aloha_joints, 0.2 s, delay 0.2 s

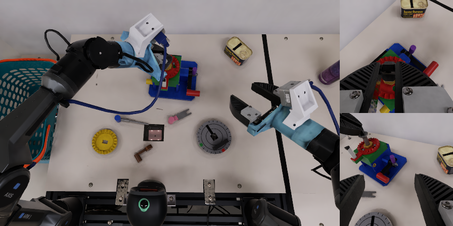R joints -27 65 -33 76 56 -95, 309 -217 197, 71 55 -44, 53 -83 -18, 68. L joints -26 105 -86 -31 38 44, 434 -2 178, 45 -55 -70, -78 -63 0, 18. Camera 109 -27 685, 29 1 -96, 1 -100 -1
[-0.448, 1.828, -1.506, -0.547, 0.656, 0.776, 0.19, -0.472, 1.127, -0.571, 1.325, 0.985, -1.666, 0.73]

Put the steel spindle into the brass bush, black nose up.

[-0.445, 1.842, -1.465, -0.588, 0.613, 0.829, 0.00, -0.472, 1.127, -0.571, 1.325, 0.985, -1.666, 0.74]
